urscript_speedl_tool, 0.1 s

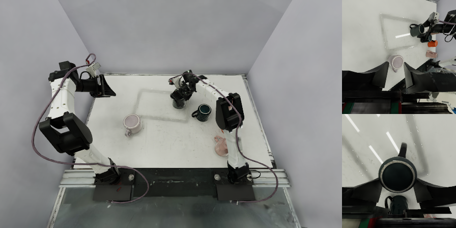R 67 795 581, -45 85 27, 53 1 85, 83. L -321 616 493, 58 65 50, 81 -54 -24, 46. Camera 858, 0 86 51, 100 0 0

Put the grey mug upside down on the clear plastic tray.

speedl(in_tool([0.003, -0.005, -0.001, 0.00, 0.00, 0.00]), a=5) # right
rq_move(61) # right
speedl(in_tool([0.000, 0.000, 0.000, 0.00, 0.00, 0.00]), a=5) # left
rq_move(114) # left
